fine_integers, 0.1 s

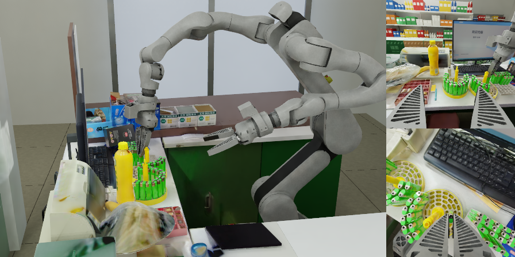R 584 11 95, 15 11 -98, 56 -83 0, 8. L 340 249 210, 93 -2 -36, -2 -100 1, 118. Camera 567 1780 839, -10 -93 -34, -99 11 0
58444,1125,9484,-29357,-8994,-2767,846,34032,24914,20971,25768,-177,17624,11842

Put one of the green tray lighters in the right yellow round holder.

58560,1136,9351,-29342,-8971,-2783,0,34032,24913,20971,25768,-177,17624,11842
